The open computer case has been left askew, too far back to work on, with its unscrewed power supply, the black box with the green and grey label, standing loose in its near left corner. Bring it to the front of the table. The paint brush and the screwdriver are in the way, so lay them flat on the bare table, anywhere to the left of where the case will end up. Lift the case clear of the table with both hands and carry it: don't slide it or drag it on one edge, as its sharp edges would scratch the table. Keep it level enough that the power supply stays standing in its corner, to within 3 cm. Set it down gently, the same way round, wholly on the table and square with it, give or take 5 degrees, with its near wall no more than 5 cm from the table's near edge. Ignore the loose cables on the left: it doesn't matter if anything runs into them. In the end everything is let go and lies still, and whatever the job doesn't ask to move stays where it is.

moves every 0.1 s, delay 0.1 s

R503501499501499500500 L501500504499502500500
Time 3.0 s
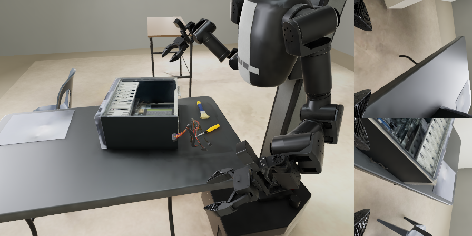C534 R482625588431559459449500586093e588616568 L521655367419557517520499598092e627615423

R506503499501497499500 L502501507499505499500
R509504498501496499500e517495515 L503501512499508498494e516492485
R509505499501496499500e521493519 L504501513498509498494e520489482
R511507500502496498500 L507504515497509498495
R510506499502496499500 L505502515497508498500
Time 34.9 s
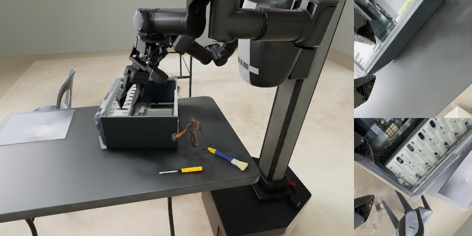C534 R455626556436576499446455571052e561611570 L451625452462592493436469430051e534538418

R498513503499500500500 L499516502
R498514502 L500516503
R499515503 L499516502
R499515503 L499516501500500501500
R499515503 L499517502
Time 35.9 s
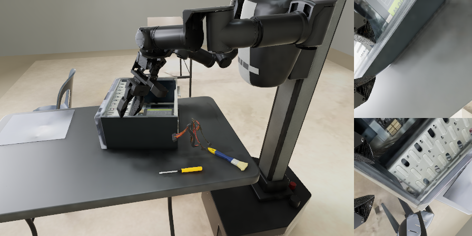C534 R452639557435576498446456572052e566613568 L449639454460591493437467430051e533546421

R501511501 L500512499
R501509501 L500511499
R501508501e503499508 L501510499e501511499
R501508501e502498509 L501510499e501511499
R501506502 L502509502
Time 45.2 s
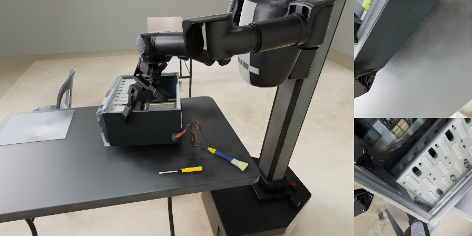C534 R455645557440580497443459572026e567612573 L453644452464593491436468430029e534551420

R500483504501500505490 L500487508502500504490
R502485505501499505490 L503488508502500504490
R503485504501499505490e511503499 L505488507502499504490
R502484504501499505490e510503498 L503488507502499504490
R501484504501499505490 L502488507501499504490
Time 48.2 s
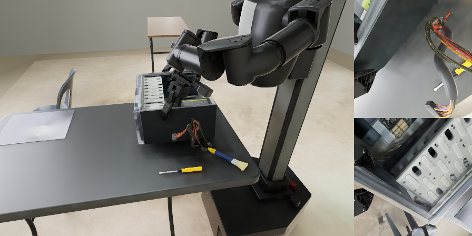C534 R483643561439579491437459566025e598611580 L492643457463592487444467424029e544560398

R504487501500498504490 L507491505501498502490
R503487500500499504490 L505491504
R503487500501499504490 L505492504501499503490
R503486501501498505490e510494506 L506491505501498503490
R504487501501498504490e512494506 L507492505501498502490
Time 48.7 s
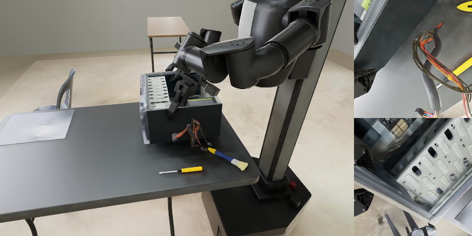C534 R488643562439579490436459565025e603609581 L498643458463592486445466423029e546562396

R503487501501498504490 L505492505
R502487500501498504490 L505492504501499503490
R502487500501498504490 L506493504501498503490
R504489500501498504490 L508494505501498503490
R503489500500498504490 L506494504
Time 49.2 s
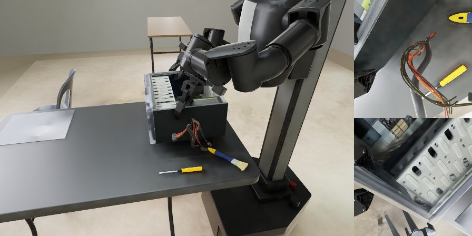C534 R493643563439579490435458564025e610607582 L505643459463592486447467422029e548563395

R503489499500498504490 L506494504
R503490499501498504490 L506494504501498502490
R504490500501498504490e512492505 L507495504
R503490499500498504490e511492506 L506495504
R502489500501498504490 L505495504501498502490
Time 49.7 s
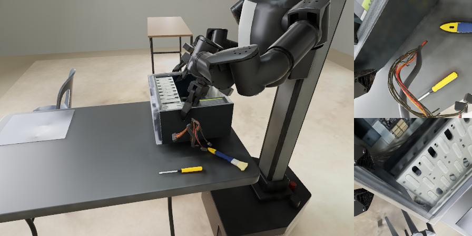C534 R498645563440579488434459563025e617604582 L512644460463592485448467422029e550565393

R501490500501498504490 L505495504501498503490
R501490499501498504490 L505495504501499503490e499493498
R500490499501499504490 L503495504e497490498
R499490499500499504490 L500494503501499502490
R498490498500498504490 L499494503501499503490
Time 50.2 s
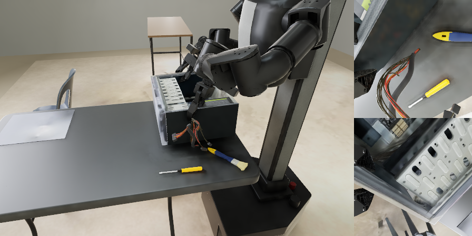C534 R502646564440579488433459562025e622600583 L517646461464592485449467421029e550565392

R498489499501498504490e506492507 L500495503501498503490
R497489499501498504490e504493508 L499495503
R497491498501499504490 L497496503e496491501
R496491498500499504490 L496496502e495489501
R495491498500499504490 L494494502
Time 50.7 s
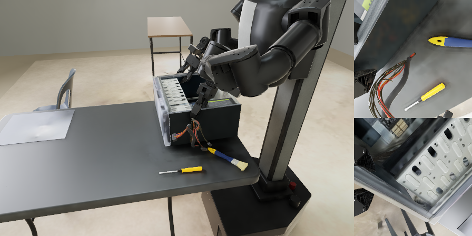C534 R504647564440579487433459562025e625598584 L521647461464592485450467420029e551565392

R494492499501499504490 L493495503
R493493499501499504490e499496507 L493496503
R493493499501499504490e498496508 L493496503
R493493499501499503490 L493497503
R493494499501499503490 L493497503e495492502
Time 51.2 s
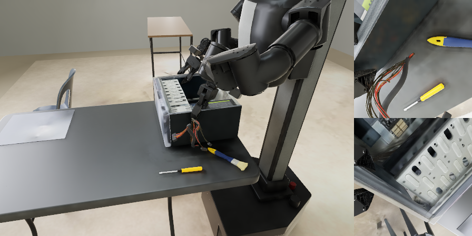C534 R505649564439578487433459562025e626597585 L521649461464592485450467420029e550564392

R493493499501499504490 L492496503e494490503
R493494499500499504490 L492496502
R494496499501499503490 L493497503
R494495499e497498506 L494497503
R495497499 L495498503
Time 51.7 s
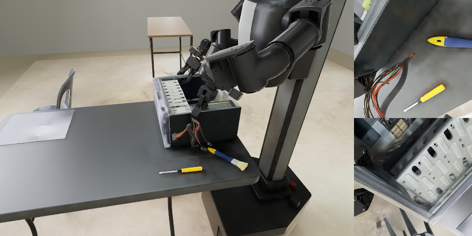C534 R504649564438578487433458561025e626596585 L520650461463592485450466420029e549563393

R497498499 L496499503
R497498499 L496498503
R498499499 L497499503e496494503
R499500499 L498500503e496494503
L498499503
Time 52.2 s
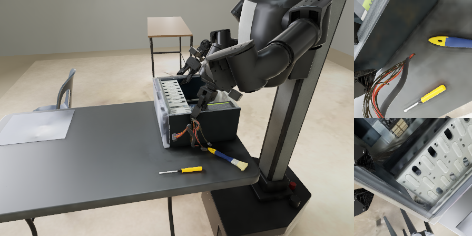C534 R504650564437577487434456561025e626596585 L520650461462591484451466420029e549563393

L498499503
L498499503
L498499503
L498499503
L498499503
L498499503
L498499503
R499499499500499501529 L498499503501500500525
R499499499500499501529 L498499503501500500525
R499499499500499501524 L498499503501499500521
R501501505500501500510 L498500499500498500509
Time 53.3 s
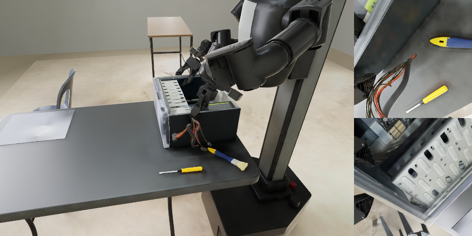C534 R503649562437576485433456559046e626596585 L520650462461591485450466420047e548562394

R501502508
R500502506
R500502504
R500501502
R498493501 L500492500
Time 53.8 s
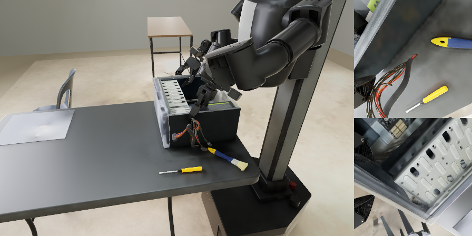C534 R504650563437576486433456560052e626596586 L519650462462591485451466420052e548561394

R495487499 L500483500
R488471498 L499465501
R485462496 L497453500
R482455494 L494452501
R482456493 L494457500
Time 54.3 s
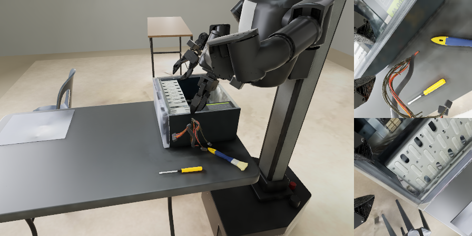C534 R500639564438577487434457561052e619598590 L521637462464592484451467420052e547555392

R487470494 L495474500
R492485496e486506500 L496489500e498481500
R498495498e495507494 L499497500e498483501
R498496498 L499496499
R499496498 L499497499
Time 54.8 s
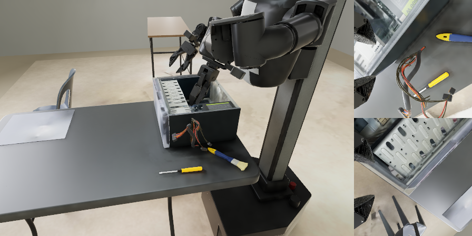C534 R496628562437576486434456560052e608600594 L520628462462591485451466420052e547546392

R499496499 L499497500
R498495499 L499497500e499488501
R498496499e495506494 L499498500e499487501
R499497498e498506493 L499498499
hold
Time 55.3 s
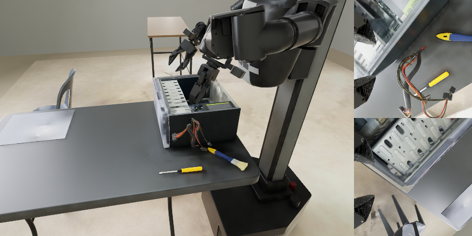C534 R495626562437576486434455560052e606601594 L520627462462591485451466420052e546543392

hold
hold
hold
hold
hold
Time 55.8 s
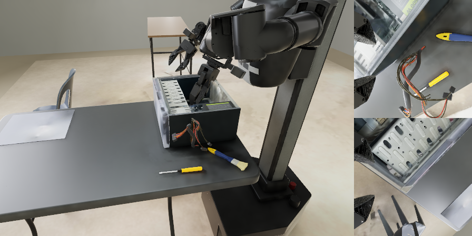C534 R495626562437576486434456560052e606601593 L520627462462591485451466420052e546542392

hold
hold
hold
hold
hold
